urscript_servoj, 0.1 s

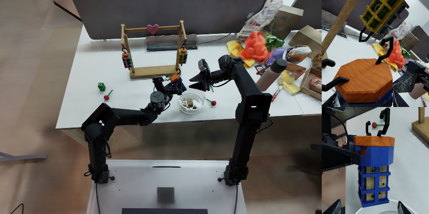R joints 0 122 108 -71 -67 -64, 422 -129 179, -1 92 -40, 92 -15 -36, 57. L joints -44 111 58 51 -14 -40, 424 -48 180, 86 -50 -5, -35 -67 65, 52. Camera -95 13 865, 48 2 -87, 1 -100 -1
servoj([0.0070, 2.1212, 1.8877, -1.2461, -1.1674, -1.1083]) # right
rq_move(91) # right
servoj([-0.7756, 1.9348, 1.0065, 0.8982, -0.2438, -0.6947]) # left
rq_move(104) # left

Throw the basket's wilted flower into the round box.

servoj([0.0083, 2.1197, 1.8866, -1.2641, -1.1599, -1.1133]) # right
rq_move(88) # right
servoj([-0.7286, 2.0072, 0.9677, 1.1370, -0.0792, -0.7242]) # left
rq_move(222) # left
